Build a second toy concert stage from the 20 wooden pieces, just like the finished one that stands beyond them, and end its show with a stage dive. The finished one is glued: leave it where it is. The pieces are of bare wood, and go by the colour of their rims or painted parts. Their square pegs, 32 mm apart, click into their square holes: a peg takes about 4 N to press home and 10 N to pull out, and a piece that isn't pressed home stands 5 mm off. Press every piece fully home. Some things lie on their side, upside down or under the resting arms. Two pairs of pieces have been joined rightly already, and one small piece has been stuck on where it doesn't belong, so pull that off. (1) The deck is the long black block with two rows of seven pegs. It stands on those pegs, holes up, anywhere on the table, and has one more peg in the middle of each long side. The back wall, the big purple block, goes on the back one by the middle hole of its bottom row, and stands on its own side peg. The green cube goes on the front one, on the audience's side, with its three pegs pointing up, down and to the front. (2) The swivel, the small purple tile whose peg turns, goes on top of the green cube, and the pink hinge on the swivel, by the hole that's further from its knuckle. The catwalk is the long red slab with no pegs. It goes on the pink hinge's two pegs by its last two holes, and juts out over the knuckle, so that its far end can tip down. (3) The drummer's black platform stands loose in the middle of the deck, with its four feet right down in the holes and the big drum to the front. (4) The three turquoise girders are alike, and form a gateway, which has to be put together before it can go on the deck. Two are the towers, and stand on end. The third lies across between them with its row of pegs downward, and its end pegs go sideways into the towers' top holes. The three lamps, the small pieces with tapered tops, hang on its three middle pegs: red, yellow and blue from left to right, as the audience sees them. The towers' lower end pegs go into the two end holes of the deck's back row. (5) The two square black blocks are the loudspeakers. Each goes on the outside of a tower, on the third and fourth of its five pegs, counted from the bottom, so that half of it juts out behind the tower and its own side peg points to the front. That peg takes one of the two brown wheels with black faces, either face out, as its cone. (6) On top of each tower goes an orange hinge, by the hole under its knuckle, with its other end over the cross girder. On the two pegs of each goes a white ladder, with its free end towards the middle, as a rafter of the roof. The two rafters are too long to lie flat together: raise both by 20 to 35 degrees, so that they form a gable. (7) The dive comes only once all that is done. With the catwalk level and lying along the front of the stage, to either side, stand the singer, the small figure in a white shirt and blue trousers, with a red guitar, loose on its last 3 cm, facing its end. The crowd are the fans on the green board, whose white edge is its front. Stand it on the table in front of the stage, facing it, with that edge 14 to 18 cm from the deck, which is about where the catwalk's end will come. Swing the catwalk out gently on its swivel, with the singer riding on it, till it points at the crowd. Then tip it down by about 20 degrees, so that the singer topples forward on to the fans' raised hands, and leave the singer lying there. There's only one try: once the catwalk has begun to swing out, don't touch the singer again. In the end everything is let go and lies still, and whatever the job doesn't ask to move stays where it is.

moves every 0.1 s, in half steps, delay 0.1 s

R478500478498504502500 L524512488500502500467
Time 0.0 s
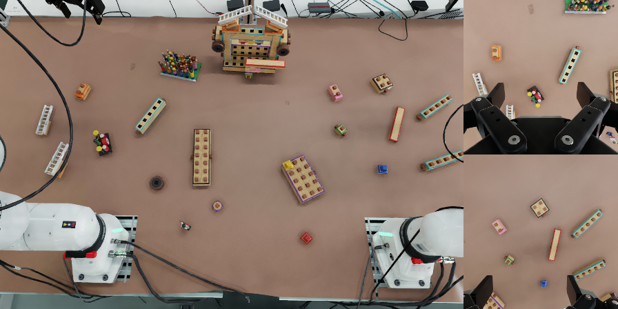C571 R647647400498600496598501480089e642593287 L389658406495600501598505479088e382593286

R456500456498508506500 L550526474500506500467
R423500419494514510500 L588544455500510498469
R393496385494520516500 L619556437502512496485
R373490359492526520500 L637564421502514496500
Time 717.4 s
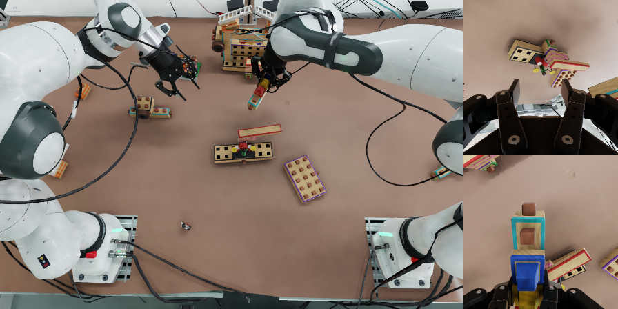C571 R519697381481597487588511455032e609606300 L468702373558569457577471556055e402601298

R514342494560452500490 L656516493478526464500
R516344494566450499490 L654516491478524466500
R516350494570448495490 L636518493482520472500
R514356494570448493490 L620522493486516478500
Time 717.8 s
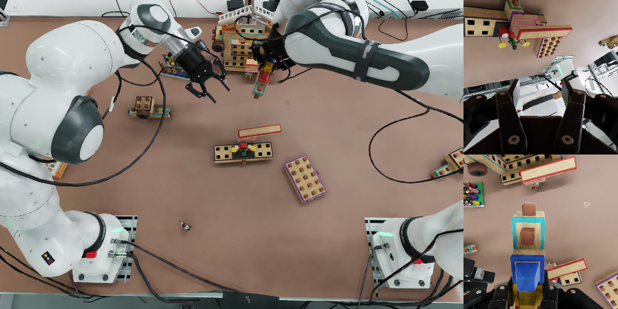C571 R519675380479597509595523480032e617598289 L489699370565552444576460551055e411609306

R506372484570448489490 L588532491490510488500
R498384476572448485490 L566538487492506494500
R486412454572450481490 L536536492494504500500
R479432436574452479490 L516532498
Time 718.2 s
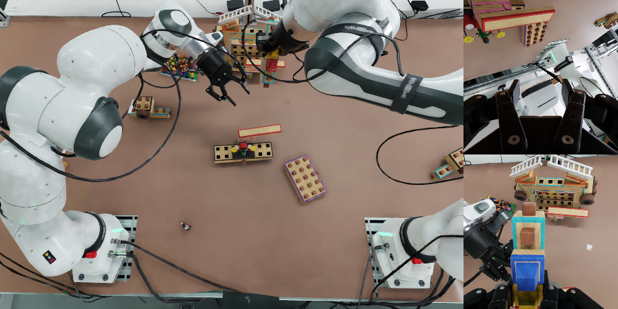C571 R518653376476588540597518518032e628592275 L504700366566543439574454548055e416615311

R473472420574454475490 L506530504
R471504414574456475490 L502530506498500506500
R473550422572460473490 L502530506496500506500
R477584434572464471490 L502530506496500506500
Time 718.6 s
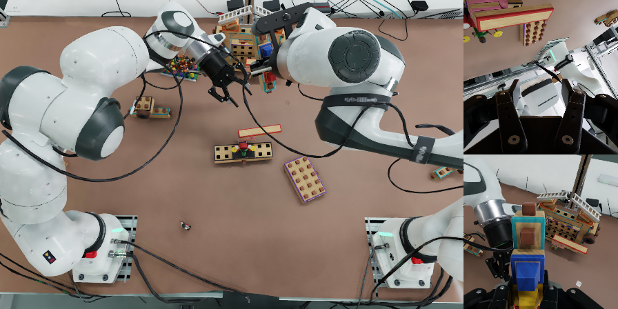C571 R514652363474572564589493544032e634590267 L505700366566543439574454548055e417616312

R482616456568468471490 L502528506498500506500
R486634476562472470490 L502522504
R482640490546480478490 L504512502
R474642500534486486490 L502504502
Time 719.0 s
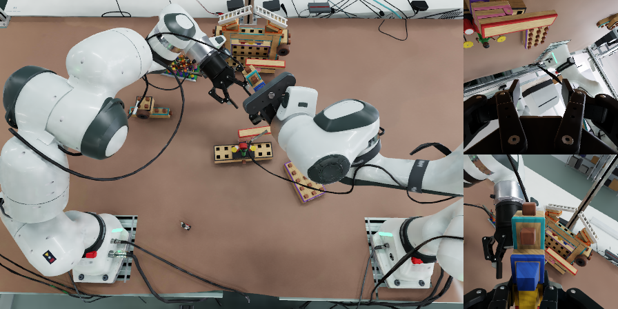C571 R515671355474555579579465550032e633590265 L505703367566543438575455548055e418618313

R464624508522492494490
R456608510514496500490 L500494500
R454584512508498504490 L498496498
R454566510508498508490 L498498498
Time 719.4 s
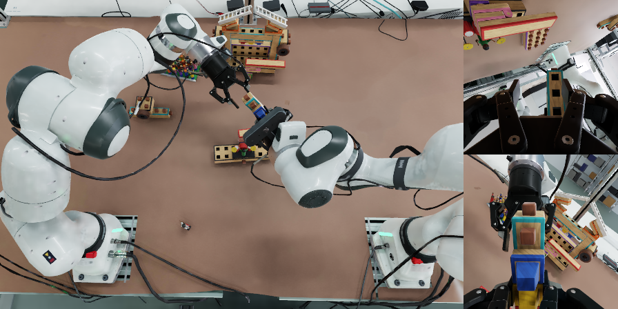C571 R516695352475550583574455550032e624592271 L505704368565544438575456548055e418618313

R454532512508498508490 L496498496
R454506514508498510490 L496498496
R452486514508498510490 L496498496
R452476516508496510490 L496498496
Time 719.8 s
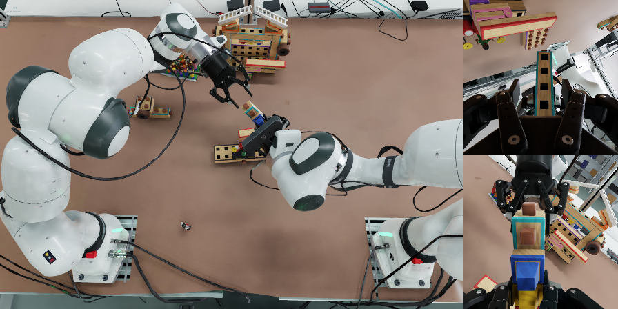C571 R516702352475550583574455550032e620593274 L505704368565544438576456549055e418618313

R452474516510496510490 L496498496
R452476516508496510490 L496498496
R460484514506498508490 L496498496
R470496510 L496498496
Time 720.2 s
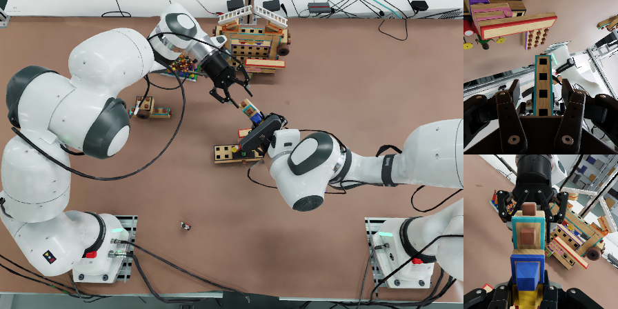C571 R512699353472547584575456549032e619593275 L505704368565544438575456549055e418618313

R484504508 L496500496
R494506506 L496502496
R502502504 L496502496
R506498502 L496502496
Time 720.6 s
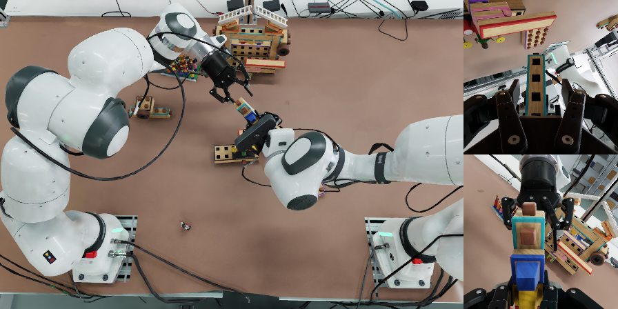C571 R510700354472546584575456549032e617594276 L505703367565544438575456549055e418618313

R506494498
R504494496
R504494496
R504494498
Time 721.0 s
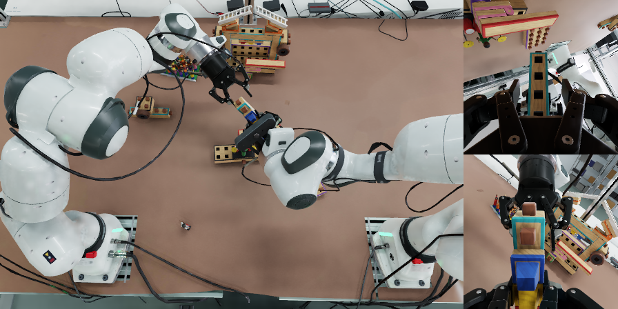C571 R510700354472546584575456549032e617594277 L505703367565544438576456549055e418618313

R506494498
R506494498
R506494498
R506494498 L514512490
R506494498 L524522478
R506494498 L540534462
R506496498 L550540452
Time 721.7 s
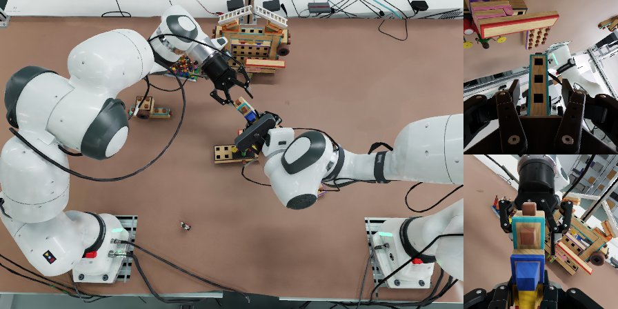C571 R509699354472546584575456549032e617594277 L506705365565544438576457549055e418618312

R506500498 L550540452
R506502498 L548534458
R504504498 L540526472
R502504498 L532518482500498494500
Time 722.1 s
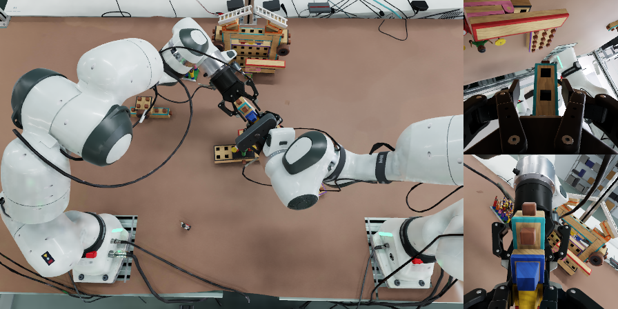C571 R510699354472546584575456549032e617594276 L513711358563546437578459547055e421618310

L524508494498498492500
L518504504498496492500
L516502508500496492500
L516502508500496492500
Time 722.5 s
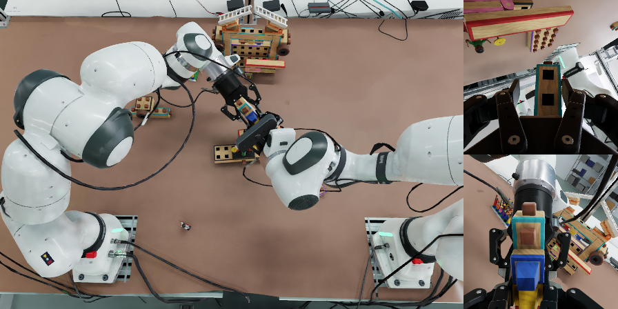C571 R510699354472546584575456549032e617594276 L514712355562546436578459547055e421618310

L516502508500496492500
L516502508500496492500
L512506508500498494500
L508508506
L504508504
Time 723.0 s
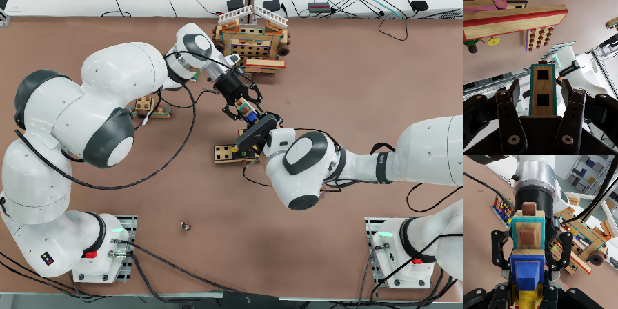C571 R510699354472546584575456549032e617594276 L516712356564544437576457549055e422618310

L504504504
L504498504
L502496502
L502496504
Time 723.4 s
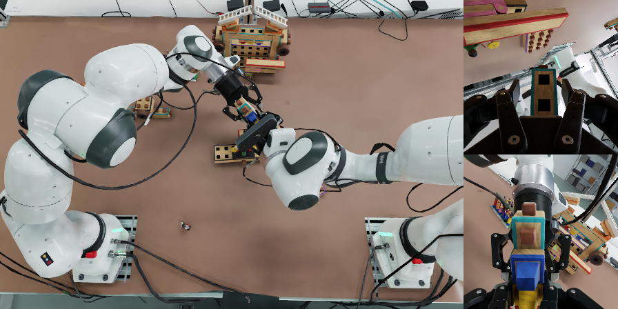C571 R510699354472546584575456549032e617594276 L516713356565544438576457549055e422619310

L502496502
hold
hold
hold
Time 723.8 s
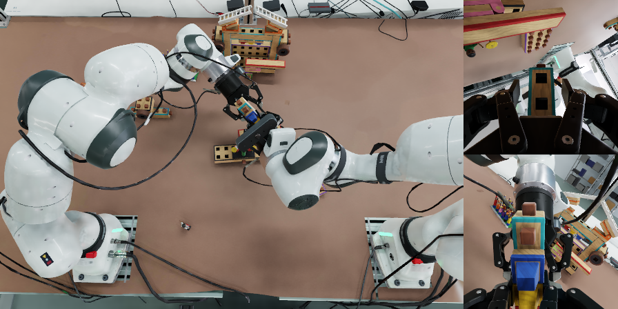C571 R510699354472546584575456549032e617594276 L516712356565544438576456548055e422619310

hold
hold
L498500500500500500460
L498500500500500500460
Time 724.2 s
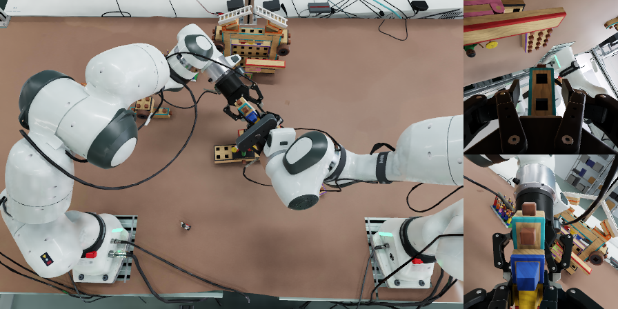C571 R510699354472546584575456549032e617594276 L516713356565544437576456548054e423619310

L498500500500500500460
L498500500500500500462
L498500500500500502468
L498500500500500502468
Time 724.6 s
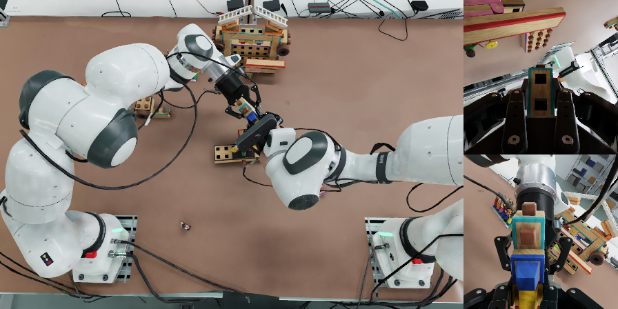C571 R510699354472546584575456549032e617594276 L516713356565543437576456548032e423619310

L498500500500500500468
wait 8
R502498500500500500519
R504496498500500500519
R504498498500500500519
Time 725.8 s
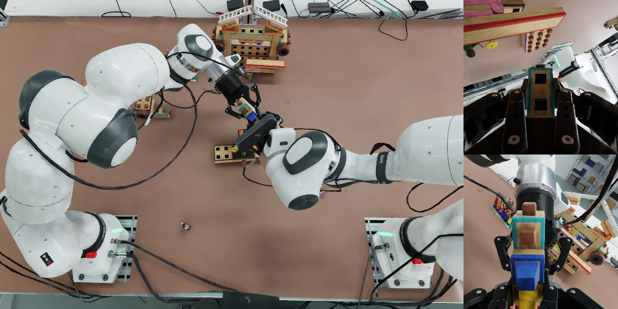C571 R510699354472546584575456549035e617594276 L516713356565543437576456548032e423619310

R504498498500500500513
R504500496
R504502494 L500498496
R504504494 L502498494
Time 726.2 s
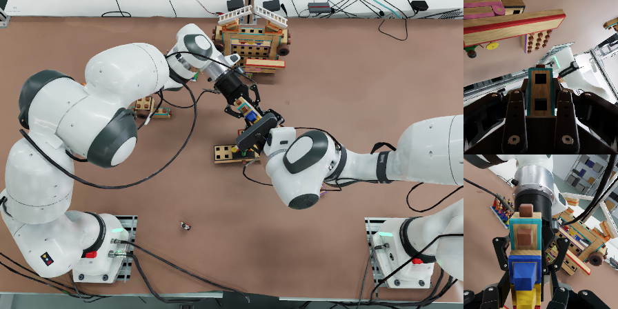C571 R510698354472546584575456549051e618594276 L516713357565543438576456548032e423619310

R504504494 L502498494
R504504494 L500498496
R504504494
R504504494
R504504496
R504502496
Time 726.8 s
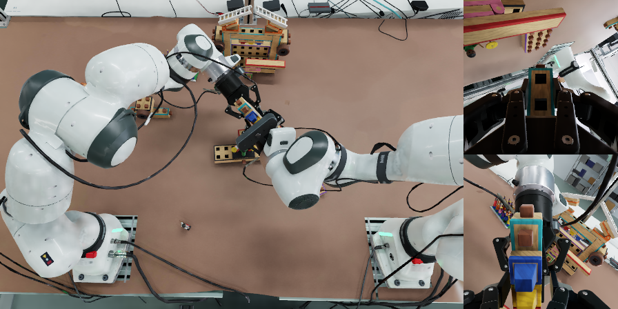C571 R510699354472546584575456549051e618594276 L516713356565543437576456548032e423619310

hold
hold
hold
hold
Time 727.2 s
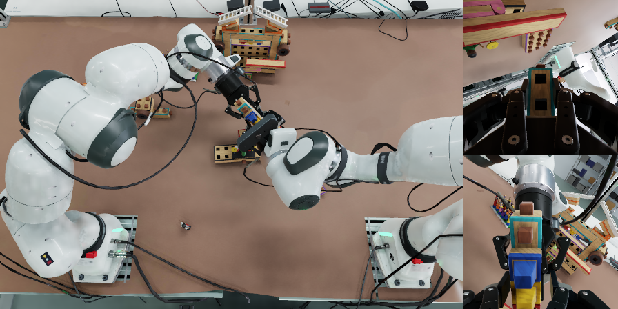C571 R511699354472546584575456549051e618594276 L516713356565543437576456548032e423619310

hold
hold
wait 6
L486500524
L472498548504500500490
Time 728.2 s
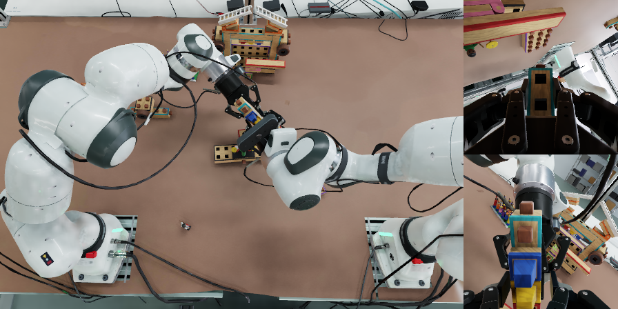C571 R511699354472546584575456549051e618594275 L516712356565544437576456548032e422619310

L463486576524506490490
L461472598542514478490
L469462602558520472490
L477456598568524471490
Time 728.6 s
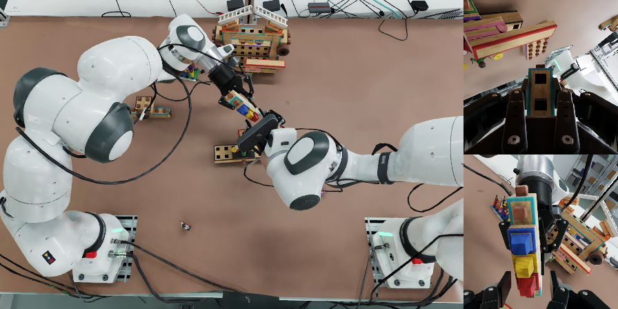C571 R511699354472546584575456549051e618594275 L509710368566548442574443537032e419618312

L485458590574526471490
L489462584576528471490
L489466578576530473490
L489470578576530475490
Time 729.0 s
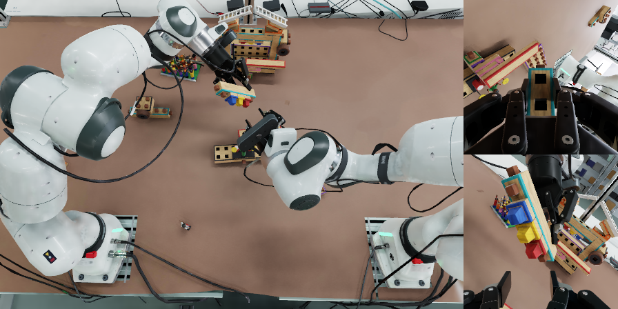C571 R511699354472546584575456549051e618594275 L506703380567558453566425501032e416615311

L487474574578532479490
L485474570578532481490
L482478558578534483490
L478484546576536485490
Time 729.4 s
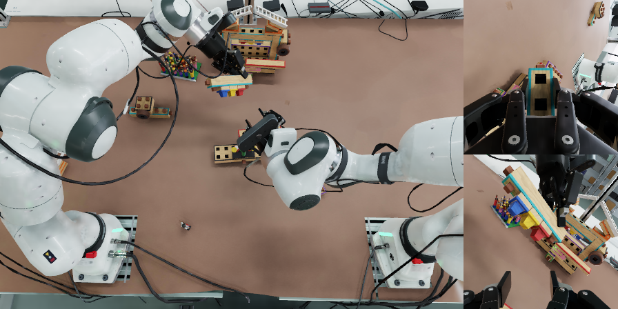C571 R511699354472546584575456549051e618594275 L503698391567566467553426460032e414612309

L474492530576536487490
L472496520576536489490
L466504500576538491490
L462510484576538495490
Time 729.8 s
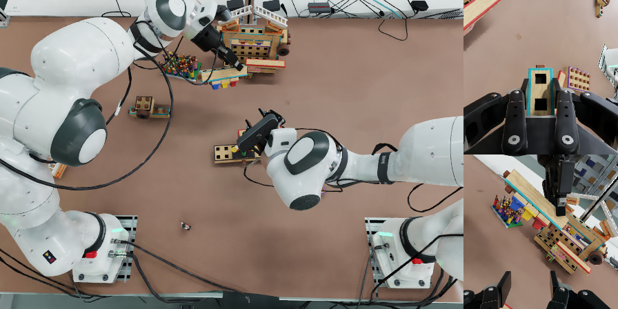C571 R511699354472546584575456549051e618594275 L499697397567571480539443428032e411608305

L454522460574538497490
L448528442570536499490
L447530434562532500490
L449528434554528500490
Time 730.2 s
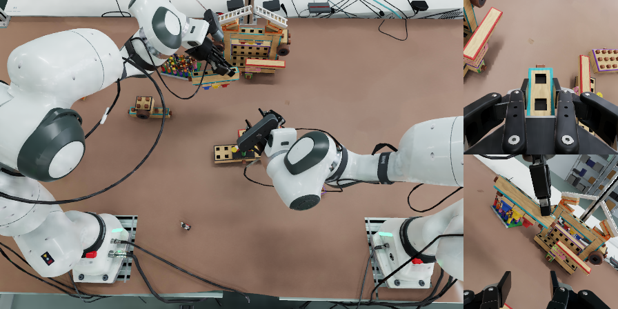C571 R511699354472546584575456549051e618594275 L493701394566575495521475406032e406602298

L456520444542522498490
L466514454534516496490
L480504472522508496490
L494498486512502496490
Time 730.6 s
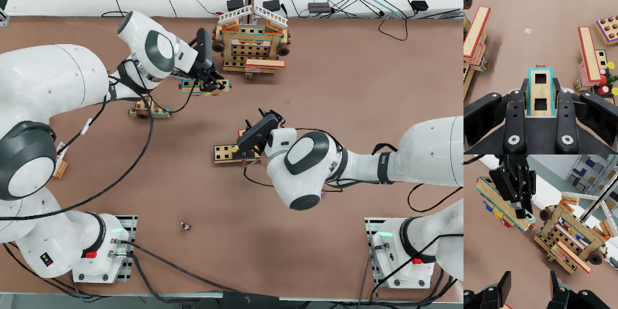C571 R511699354472546584575456549051e618594275 L485705385564577502508496400032e400597290

L504494498506498494490
L510492504504496494490
L510494506504496494490
L510494506504496496490
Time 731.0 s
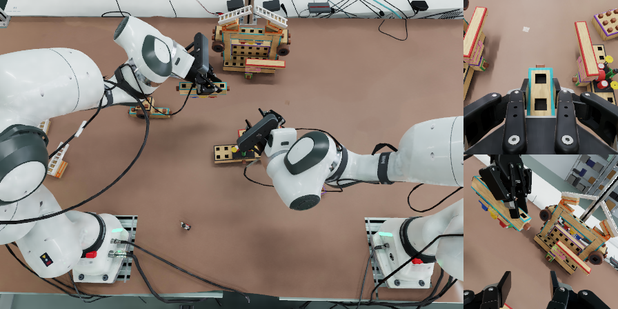C571 R511699354472546584575456549051e618594275 L484705384565576503506499400032e398596289

L508496504
L506498502
hold
hold
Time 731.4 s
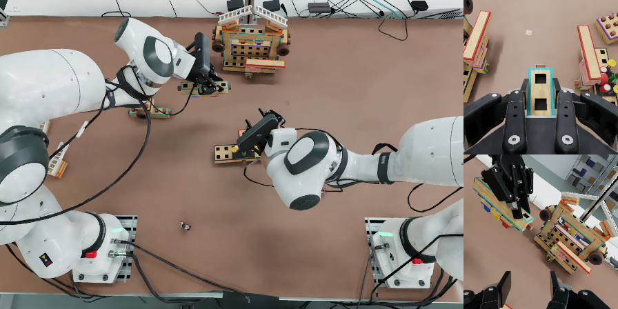C571 R511699354472546584575456549051e618594275 L485705384565575505507500400032e399596289

hold
hold
R504492486
R508484470
R514474452
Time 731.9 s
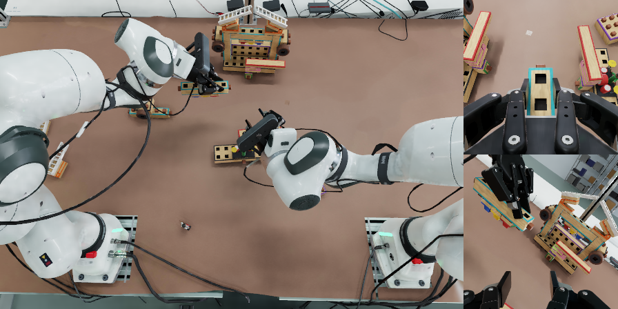C571 R511699353472547584576457549051e619593275 L485705384565575505508500400032e399596289

R522462442
R526456446
R528456454506498498500
R526464472508500496500
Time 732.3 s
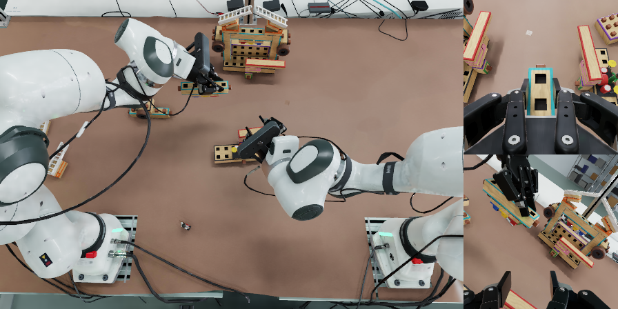C571 R511697346471548583576459550051e621592272 L485705384565575505508500400032e399596289

R522474486506500496500
R516482496506500496500
R512486500506500496500
R510488500506500496500
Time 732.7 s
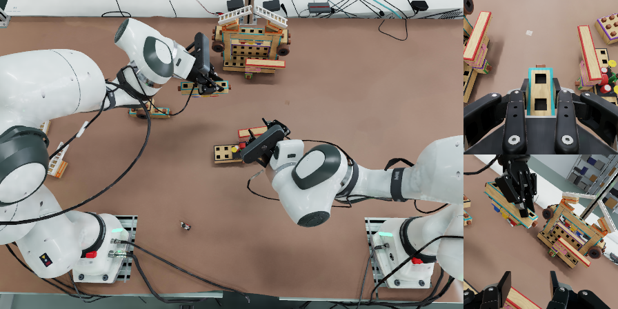C571 R513695343471547583576458550051e624591269 L485705384565575505508500400032e399596289

R510486500506500496500
R508486498
R506488496
R504492498
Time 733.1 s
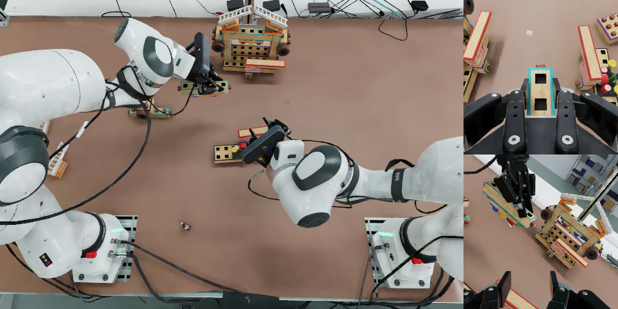C571 R514694343472546584575456549051e624591268 L485705384565575505508500400032e399596289

R504496500
hold
hold
hold
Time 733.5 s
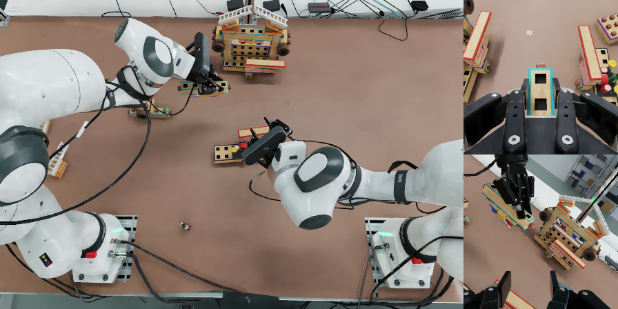C571 R514693343472545584575456549051e625591267 L485705384565575505508500400032e399596289

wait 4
R496502498
R496502498
R502502510498502500500e498500504
R522502542498512498500e496502510
R553502588496526494500e492502520
